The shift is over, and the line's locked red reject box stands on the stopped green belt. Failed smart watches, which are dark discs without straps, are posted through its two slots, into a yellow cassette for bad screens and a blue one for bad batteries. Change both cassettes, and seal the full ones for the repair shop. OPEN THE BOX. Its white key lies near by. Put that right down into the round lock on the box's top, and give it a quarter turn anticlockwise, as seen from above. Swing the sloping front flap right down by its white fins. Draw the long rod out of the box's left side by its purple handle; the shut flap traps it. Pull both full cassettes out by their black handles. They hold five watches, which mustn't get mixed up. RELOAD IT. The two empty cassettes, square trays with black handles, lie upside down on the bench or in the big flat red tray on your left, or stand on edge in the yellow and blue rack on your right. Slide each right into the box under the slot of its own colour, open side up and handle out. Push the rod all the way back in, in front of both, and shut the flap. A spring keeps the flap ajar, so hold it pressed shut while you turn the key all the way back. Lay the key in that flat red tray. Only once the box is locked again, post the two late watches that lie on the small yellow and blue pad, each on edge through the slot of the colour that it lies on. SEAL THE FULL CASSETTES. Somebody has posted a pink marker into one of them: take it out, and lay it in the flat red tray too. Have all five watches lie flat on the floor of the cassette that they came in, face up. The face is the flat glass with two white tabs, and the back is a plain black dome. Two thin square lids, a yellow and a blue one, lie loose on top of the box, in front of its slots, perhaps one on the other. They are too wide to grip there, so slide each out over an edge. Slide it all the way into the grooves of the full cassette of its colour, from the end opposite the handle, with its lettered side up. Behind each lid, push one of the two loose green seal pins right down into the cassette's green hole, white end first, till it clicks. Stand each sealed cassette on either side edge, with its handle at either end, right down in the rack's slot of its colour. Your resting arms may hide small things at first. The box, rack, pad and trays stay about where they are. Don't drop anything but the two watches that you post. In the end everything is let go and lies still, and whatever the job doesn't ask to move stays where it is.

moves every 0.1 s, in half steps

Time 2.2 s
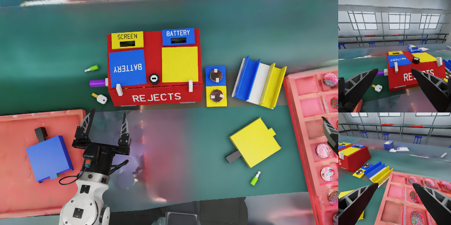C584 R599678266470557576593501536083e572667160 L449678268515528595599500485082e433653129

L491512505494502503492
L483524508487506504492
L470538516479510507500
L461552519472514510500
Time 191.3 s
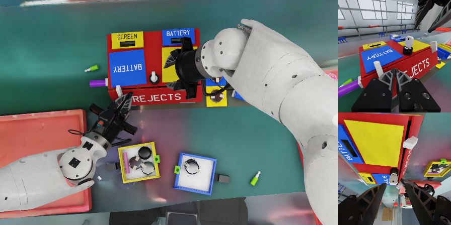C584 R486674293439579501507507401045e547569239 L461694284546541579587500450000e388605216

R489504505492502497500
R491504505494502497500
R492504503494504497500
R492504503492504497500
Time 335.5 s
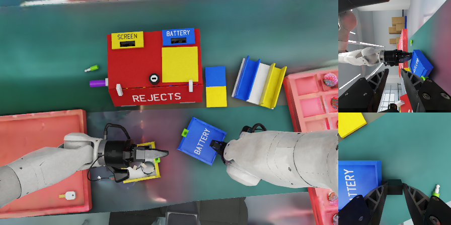C584 R534713238499600500590501456032e557573241 L488687240600499498501600502029e391622215

R502512500e487508504
R502512498
R502512498
R502512498
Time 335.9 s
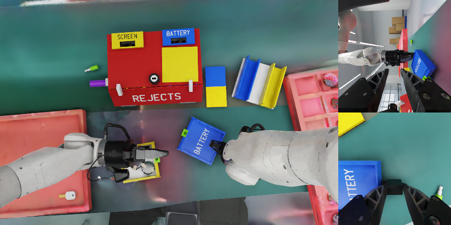C584 R534715238499600500590501456032e555575241 L488687240600499498501600502029e391622215

R502508500
R502504500
hold
hold
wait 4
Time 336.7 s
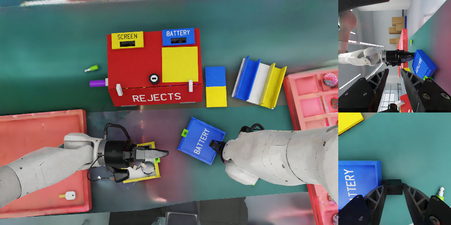C584 R534716238499600500590501457032e555575242 L488687240600499498501600502029e391622215

R502500500500500500514
R502500500500500500509
R502500500500500500506
hold
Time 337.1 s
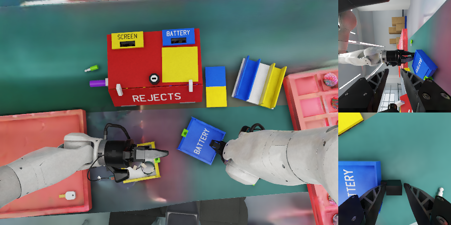C584 R534716238499600500590501457041e555575241 L488687240600499498501600502029e391622215

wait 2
R500488500
R500476500
R500468500
R500478500
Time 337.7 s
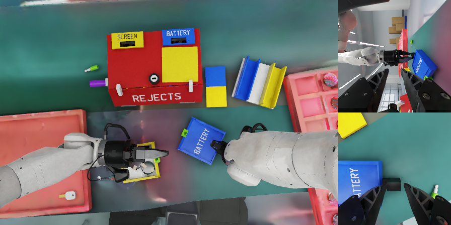C584 R534712238499600500590501457041e556571240 L488687240600499498501600502029e391622215

R500478500
R500474498
R498468500
R498468500
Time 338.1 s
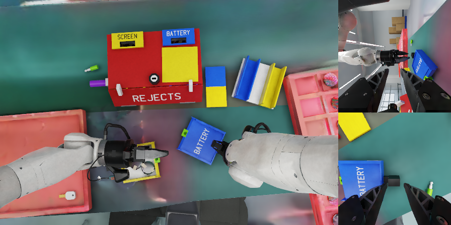C584 R534707238499600500590501457041e557567237 L488687240600499498501600502029e391622215

R500474500
R500474500
R500472498
R498482500
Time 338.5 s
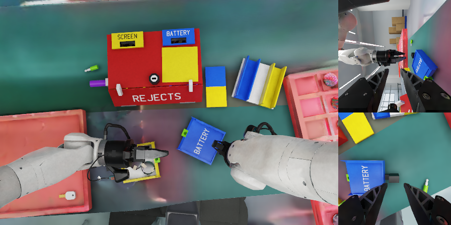C584 R534702238499600500590501457041e557562235 L488687240600499498501600502029e391622215

R498494500
hold
hold
R500500498500502500500e500500500
R500500498500506500500e502500500
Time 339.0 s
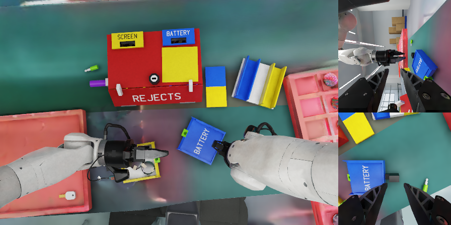C584 R534701238499600500590501456041e558562234 L488687240600499498501600502029e391622215

R500500498500510500500e506502501
R500502498498514502500e510504501
R503502496498518502500e512504500
R504504497496524501500e516506500
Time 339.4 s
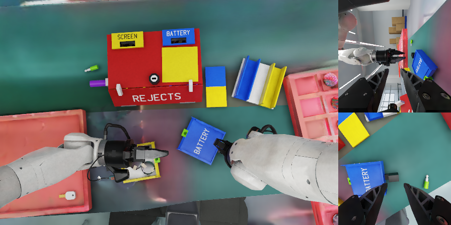C584 R534702237498600499584501446041e560562234 L488687240600499498501600502029e391622215

R503504496496530503500e518506500
R504506497496532503500e520508501
R506506497496536503500e522510501
R507506495494540503500e526510500
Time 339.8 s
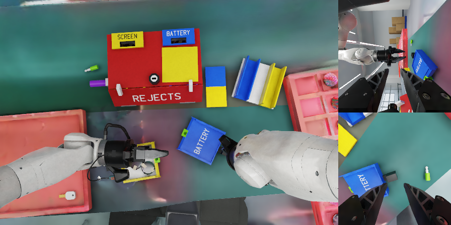C584 R535702236495600496568500427041e564564234 L488687240600499498501600502029e391622215

R507506495492544503500e528512500
R507506495492546503500e529512498
R507508493490550503500e531514498
R507508491488552502500e533516498
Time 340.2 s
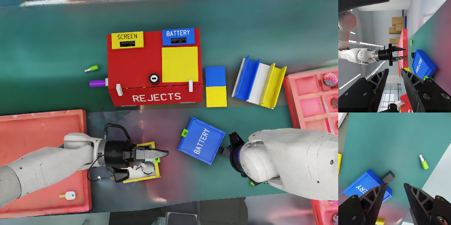C584 R536703234491599491539495408041e570566234 L488687240600499498501600502029e391622215

R508510489488554502500e535516497
R508510489486556500500e535518495
R510508485484558500500e537518493
R508508485484560502500e538518491
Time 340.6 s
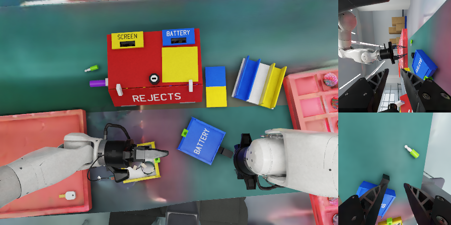C584 R537705231484598485498484401041e577570232 L488687240600499498501600502029e391622215

R508510483482562502500e538520491
R507510481478562499500e538522489
R505508480476564499500e538522489
R503506480476564501500e538522487
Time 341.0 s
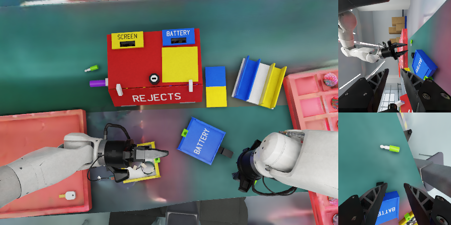C584 R537706227475594478454469417041e585574230 L488687240600499498501600502029e391622215

R503506478474564500500e538522485
R499506478472564500500e537524483
R497506479471564502500e537524483
R495504479469564502500e537524481
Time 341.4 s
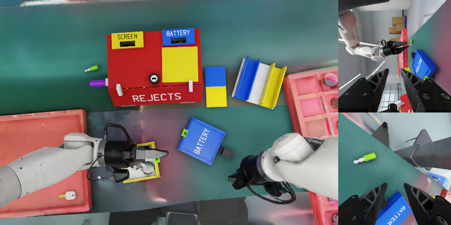C584 R536707223462589474424454455041e593578226 L488687240600499498501600502029e391622215

R494502481467564502500e535524479
R492500483467562504500e535524477
R492500487465562505500e533526476
R489498488465562507500e531526476
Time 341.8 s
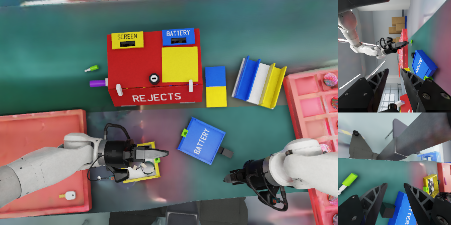C584 R533706220446580474416446506041e600583221 L488687240600499498501600502029e391622215

R491498495467560508500e530524474
R490496497465560507500e530524472
R490496501465558507500e528524471
R491496505466556510500e526522471
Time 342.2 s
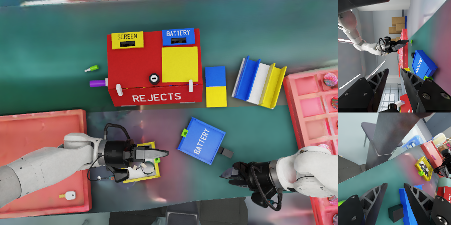C584 R530704220431571482433448553041e606588216 L488687240600499498501600502029e391622215

R495496509466554510500e524522473
R498496512468554512500e522520473
R500496516470552512500e520520470
R504498517470550512500e520520470
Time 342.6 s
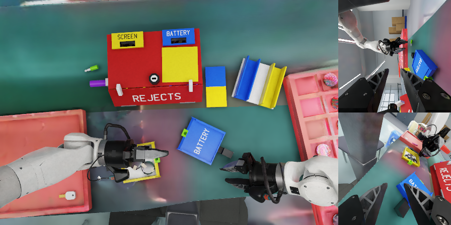C584 R529703224421561496465460585041e610592210 L488687240600499498501600502029e391622215

R506500519472548512500e518518472
R509502519474546511500e516516474
R511502520474544511500e514516474
R513500520476540511500e514514474
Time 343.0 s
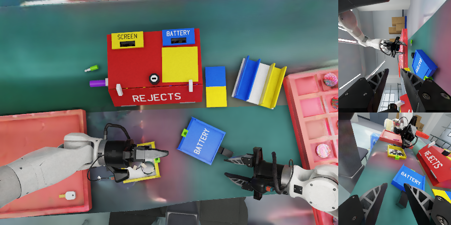C584 R531702229417555513499476597041e613595204 L488687240600499498501600502029e391622215

R518502519478538511500e511514475
R520504519480536511500e511512477
R520506515483532510500e509512479
R518506515485530508500e509510481
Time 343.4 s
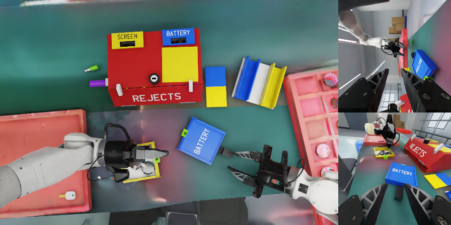C584 R534703234418551527525489596041e615597200 L488687240600499498501600502029e391622215

R517506512487526506500e506508483
R517506508489522507500e506508485
R515504508491518507500e504506486
R513506506491514505500e503504490
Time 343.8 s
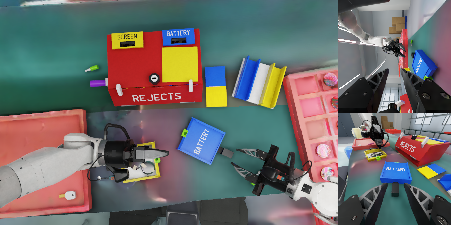C584 R537703236421550536540498592041e616599197 L488687240600499498501600502029e391622215

R510504503494510503500e503502494
R506502501498506502500e501502496
Re500500498
hold
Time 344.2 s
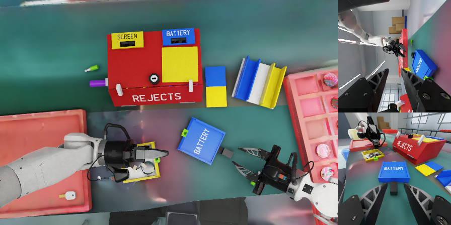C584 R538704236422549538543500590041e616599196 L488687240600499498501600502029e391622215

hold
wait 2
R500508500
R500514500
R500516500
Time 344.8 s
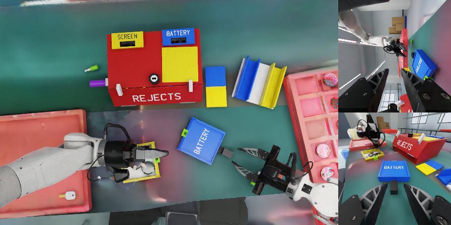C584 R538705236422549538544500590041e616600197 L488687240600499498501600502029e391622215

R500514500
R500512500
R500512500
R500510500
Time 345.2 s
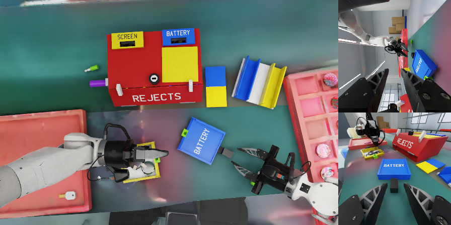C584 R538708236422549538544500590041e615602200 L488687240600499498501600502029e391622215

R500510500
R498510502
R498510502
R500510500
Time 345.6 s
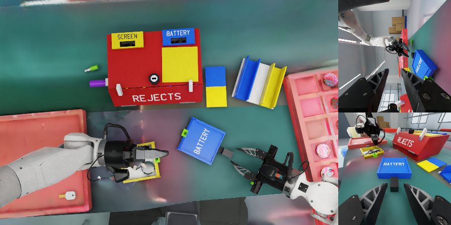C584 R538710236422549538543500590041e614603202 L488687240600499498501600502029e391622215

R500510500
R500510500
R500510502
R500510502
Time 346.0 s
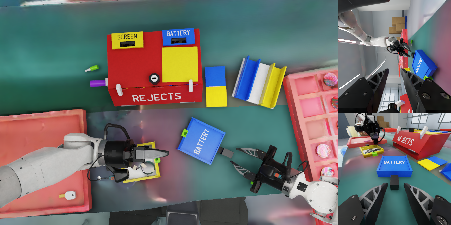C584 R538712236422549538543500590041e614605204 L488687240600499498501600502029e391622215

R500508502
hold
hold
hold
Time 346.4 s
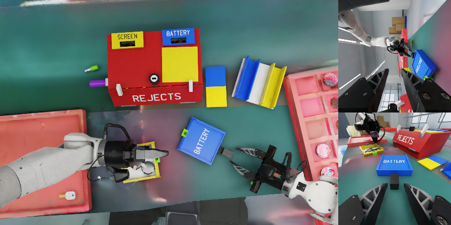C584 R538713236422549537543500590041e613606205 L488687240600499498501600502029e391622215

hold
R494504503500500500495
R489506507500500500495
R487508506
R487508504
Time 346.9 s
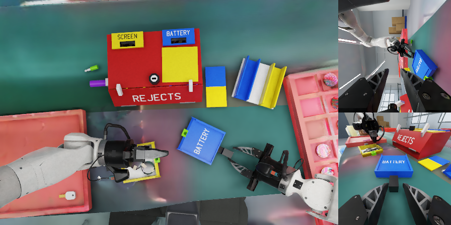C584 R536714237422549538543500590036e612607207 L488687240600499498501600502029e391622215

R490506503
R492506503
R494506503
R494506503
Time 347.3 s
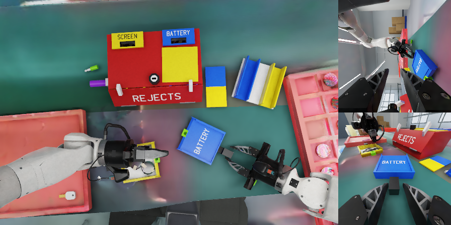C584 R534715238422549538543500590036e611608209 L488687240600499498501600502029e391622215

R494506503
R492506503e500508498
R492506503e500510498
R494506503
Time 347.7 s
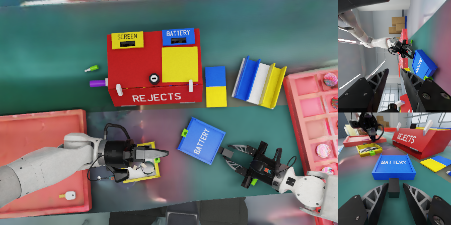C584 R533716239422549538543500590036e610609209 L488687240600499498501600502029e391622215

R494506501
R492506503
R492506503
R494506503
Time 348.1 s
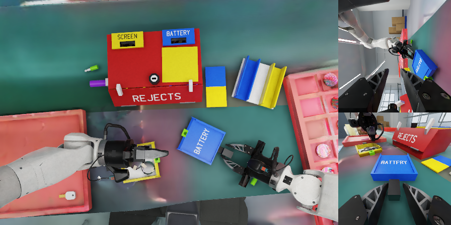C584 R531717240421549538543500590036e609611211 L488687240600499498501600502029e391622215

R494506503
R496504501500502498472
R500502500500500498472
R498500498500500500484
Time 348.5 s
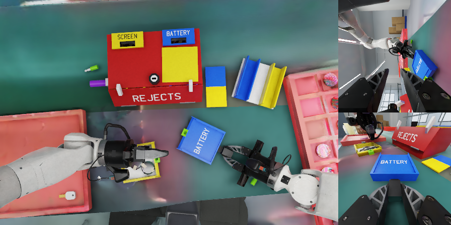C584 R531717240422550538544500590022e609611212 L488687240600499498501600502029e391622214

R500500498500500500487
R500500500500500500487
R502500500500500500487
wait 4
L490482511
L483462522
L478456529506500513500
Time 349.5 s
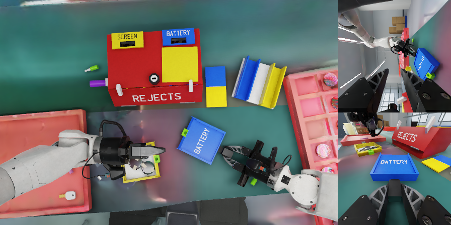C584 R531717240422550538544500590022e609611211 L485682243600502498499600502030e389618212

L478460527515500524500
L478460527518500529500
L480464526520502531500
L478466529522502531500
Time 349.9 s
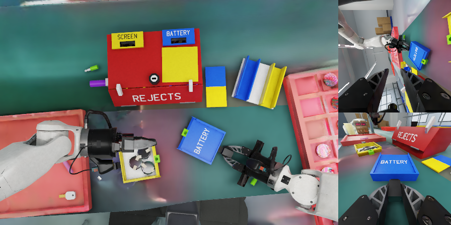C584 R531717240422550538544500590022e609611211 L480676249597524500476596515030e382608204

L477466533522504531500
L473470537522506531500
L470472540522506531500
L468476544522508531500
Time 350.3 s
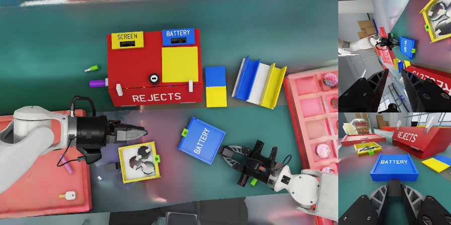C584 R531717240422550538544500590022e609611211 L474671257589546501456585530030e380603198

L468478544522510531500
L463484548522512531500
L461488551522512531500
L458492555522514531500
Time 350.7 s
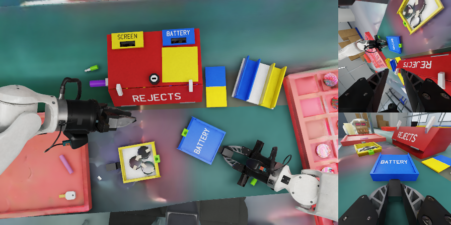C584 R531717240422550538544500590022e609611211 L466669266576565502442567546030e381599200

L458494555522516531500e514466532
L458498555520516529500e519460539
L456504555518516529500
L456512555518518531500
